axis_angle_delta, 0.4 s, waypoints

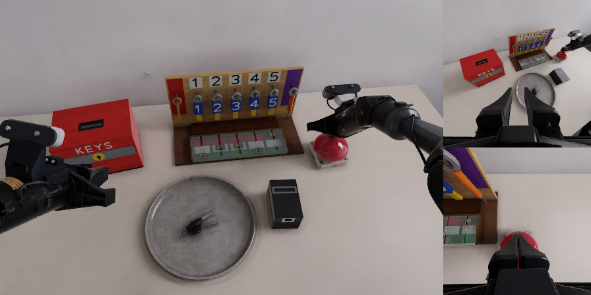R 516 -328 80, 52 -2 -86, -4 -100 0, 0. L 302 196 289, 67 -35 -65, -39 -92 9, 24. Camera 14 24 698, 61 -7 -79, -12 -99 0

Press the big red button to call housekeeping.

right position: -0.4 -0.2 1.8; rotation: 0.04 1.00 -0.08 6.5
left position: 0.0 0.0 0.0; rotation: 0.93 -0.27 -0.26 0.1; gripper: 2.5
